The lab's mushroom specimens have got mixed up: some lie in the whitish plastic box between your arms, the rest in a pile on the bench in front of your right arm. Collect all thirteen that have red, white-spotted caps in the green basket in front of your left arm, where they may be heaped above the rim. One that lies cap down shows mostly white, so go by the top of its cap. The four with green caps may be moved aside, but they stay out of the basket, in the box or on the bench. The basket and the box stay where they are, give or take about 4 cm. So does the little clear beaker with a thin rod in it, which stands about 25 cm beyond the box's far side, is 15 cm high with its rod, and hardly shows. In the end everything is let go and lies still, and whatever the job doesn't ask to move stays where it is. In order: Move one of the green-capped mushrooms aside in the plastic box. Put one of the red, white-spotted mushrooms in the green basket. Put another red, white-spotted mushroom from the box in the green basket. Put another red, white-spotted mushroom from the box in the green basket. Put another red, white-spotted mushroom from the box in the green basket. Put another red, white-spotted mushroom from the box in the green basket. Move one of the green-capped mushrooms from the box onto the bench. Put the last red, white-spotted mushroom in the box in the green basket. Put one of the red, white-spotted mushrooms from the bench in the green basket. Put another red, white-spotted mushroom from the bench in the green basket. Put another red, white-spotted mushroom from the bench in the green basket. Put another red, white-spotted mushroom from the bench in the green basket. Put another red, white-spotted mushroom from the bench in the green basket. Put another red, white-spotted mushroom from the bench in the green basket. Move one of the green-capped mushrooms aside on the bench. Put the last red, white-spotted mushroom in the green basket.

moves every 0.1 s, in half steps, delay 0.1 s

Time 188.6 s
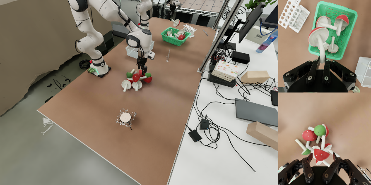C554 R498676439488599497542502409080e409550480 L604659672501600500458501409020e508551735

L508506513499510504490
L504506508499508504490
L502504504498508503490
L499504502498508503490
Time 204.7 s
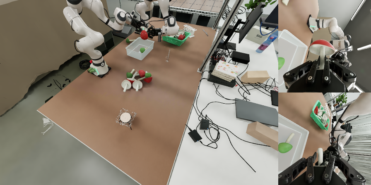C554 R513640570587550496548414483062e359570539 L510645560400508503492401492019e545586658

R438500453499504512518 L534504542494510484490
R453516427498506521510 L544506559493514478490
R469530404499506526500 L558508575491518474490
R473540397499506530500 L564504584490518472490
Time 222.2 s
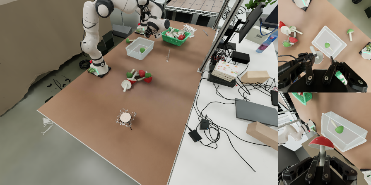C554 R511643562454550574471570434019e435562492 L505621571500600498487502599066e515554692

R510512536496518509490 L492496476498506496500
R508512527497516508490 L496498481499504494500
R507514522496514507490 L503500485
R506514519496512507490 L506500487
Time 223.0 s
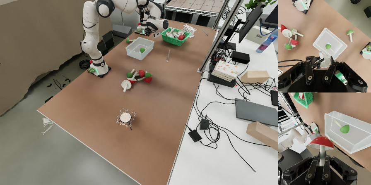C554 R513642570458547578462569438019e435562493 L503620569500600498490502599066e515555689

R506516509495510504490 L507502493
R505516503495508504490 L506502495
R504516501495508504490 L504500498
R503516499495506504490
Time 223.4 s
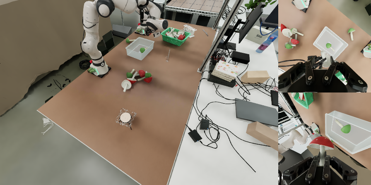C554 R513642571459546578461569439019e435562494 L504620568502600498491502600066e515556688

R503516499495506504490
R502512501496506502490
R500508500
hold
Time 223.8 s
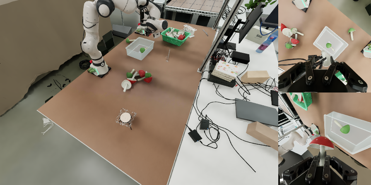C554 R514644571460547579458567439019e435562494 L504620568502600498490502600066e515556688

hold
hold
R498496499
R498496499
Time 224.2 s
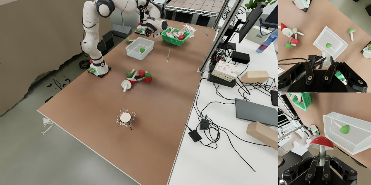C554 R514645571461547579458567439019e435562494 L504620568502600498490502599066e515556688

R498496499
R498496499
hold
hold
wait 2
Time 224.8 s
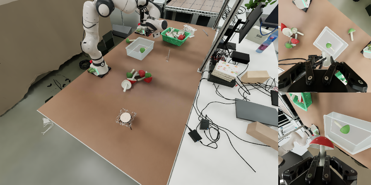C554 R513644571461548579458567439019e434562494 L504620568502600498490502599066e515556688

hold
hold
R503500499 L502514501500500500487
L502526501500500500487
L503550499500498500490
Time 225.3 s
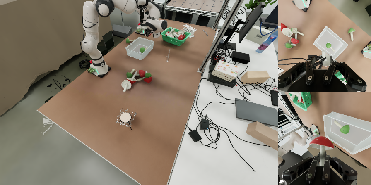C554 R513644571461548579458567439019e434562494 L504620568502600498490502599053e515556688

L504568498
L506576492
L507576490
L507568490
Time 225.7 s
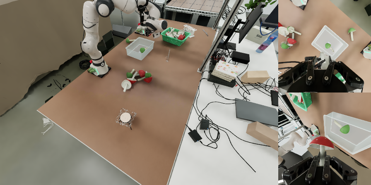C554 R513644571461548579458567439019e434562494 L504629569502600500489500599052e515556688

L507562490
L507556490494498501500
L507552490494498501500
L507538490494498501460
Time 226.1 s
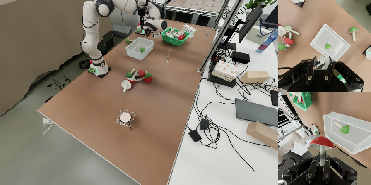C554 R513644571461548579458567439019e434562494 L504637569502600501489500599052e515556687

L507526490493498500460
L505514489493498500460
L505508489493498500461
L506506492494500501471
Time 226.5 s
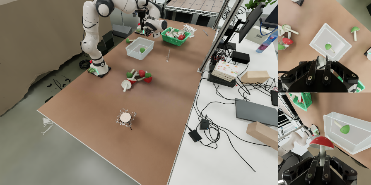C554 R513644572461548579458567439019e434562494 L504639568502600499489501599020e515556687

L505508496497500501480
R503502499500500500531 L505508496497500501480
R503500499500500500531 L504508498497500501480
R500500500500498500531 L503506499
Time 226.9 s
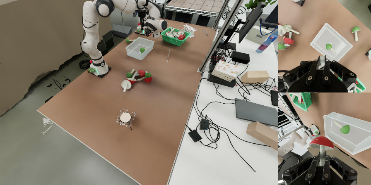C554 R514644571461548579458567439028e434562494 L505640567502600499488502599020e515556687

R499500502500498500521
R506492487500498500512 L497494501
R512484472 L496492502
R520474446 L496492502
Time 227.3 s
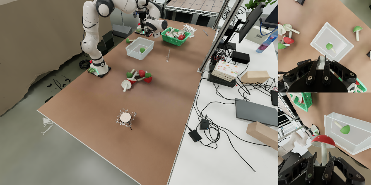C554 R515643571462548579458567439050e434562493 L505641567502600498488502599020e515556687

R523466424 L496494502
R514476432
R502490426496488499530 L512502508501500498490
R486504421492478494530 L526502515501498498490
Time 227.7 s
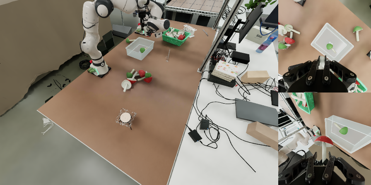C554 R518639561463547580458568440053e434562490 L505640567502600497488503599020e515556688

R474516414492470490527 L551502525502494497490
R468524408493466486518 L568502534502492497490
R463530405494464484510 L581500541502492497490
R460532403494464484500 L586500544502492497490
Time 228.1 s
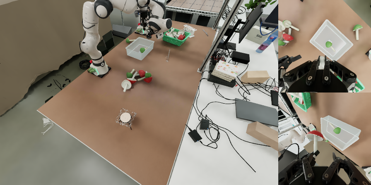C554 R515641549456553573469567433080e435562488 L513641571503600499484502599020e516555691

R459530404496464485500 L586500544502492497490
R459530404496464485500 L583502545503494495490
R457528403496464485500 L583502545502494494490
R458526401494464484500 L583504545502494494490
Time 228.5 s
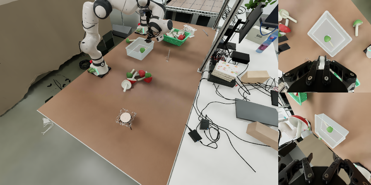C554 R510645536450558564485567427080e435562486 L526641577505600501478500598020e517553695

R455524402494464484500 L586504544502494494490
R455522402494464484500 L587504542502494494490
R451520401494464484500 L588504541501494491490
R448520402496464485500 L587504540501494491490
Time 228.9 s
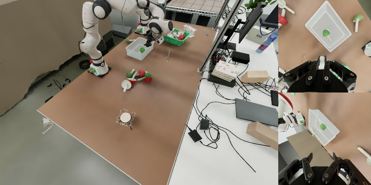C554 R506650522445564554501565424080e434562485 L538641584507600503473499596020e518552699

R445522402496466485500 L587504540501494491490
R443522403496466485500 L587504540502494494490
R441524402496466485500 L588506538502494494490
R440524404496468485500 L588506538501494491490
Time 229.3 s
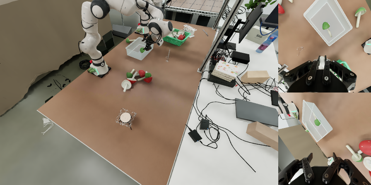C554 R501654509442569543517562423080e432561483 L551642590509600504468499595020e519551702

R441526405496468485500 L588506538501496491490
R444528404495468482500 L586506537501496491490
R447530404495468482500 L586506537503496492490
R449532405494468481500 L588506538503494492490
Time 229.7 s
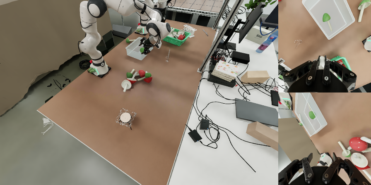C554 R496658495441573534531559425080e429558482 L564643596511599506463499593020e520551704

R448532406494466481500 L589508536503494492490
R448532406495464479500 L589508536503494492490
R446530405495462479500 L587508535503496492490
R446530405495462479500 L587508535503496492490
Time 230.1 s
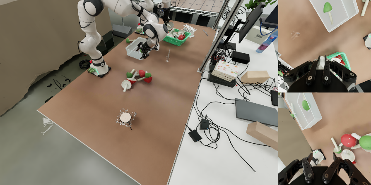C554 R491663482443579523546553429080e424556482 L576645602513599508458498591020e522551705

R446530405495462479500 L587510535503496492490
R445530407494462481500 L587510535503494492490
R445530407494462481500 L590512535503494492490
R446530408495462482500 L591512533503494492490
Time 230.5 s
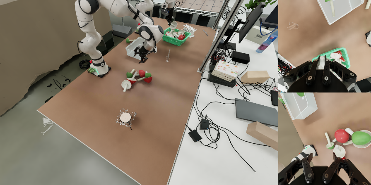C554 R486668469447584511560547435080e419554482 L588646609515598509453499588020e523551706

R446530408495462482500 L592514531503496492490
R446528408495462482500 L593516530504496493490
R446530408495462482500 L592520529504494493490
R447528411495462482500 L593520527506494492490
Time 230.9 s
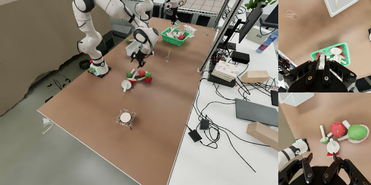C554 R481673455453588501573540444080e413552482 L600647615517598511449499586020e525551706

R449528412495462482500 L596520526506494492490
R448528414495462482500 L597518525506496492490
R448528414495462482500 L599516526506496492490
R450528420496464485500 L596514522504496493490
